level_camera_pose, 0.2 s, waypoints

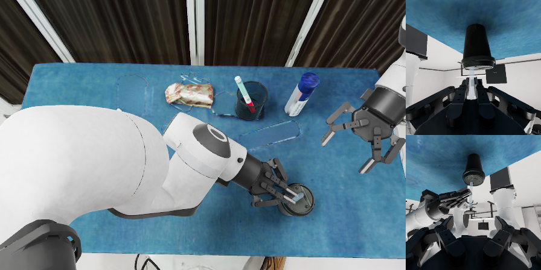R 300 591 197, -56 51 -65, 75 -1 -66, 85. L 207 700 135, 84 38 -39, 44 -5 90, 10. Camera 845, 0 92 39, 100 0 0
R575648299444551435575499434085 L552675284584538461544495590010

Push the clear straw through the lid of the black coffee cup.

L552676284584538461544495590034
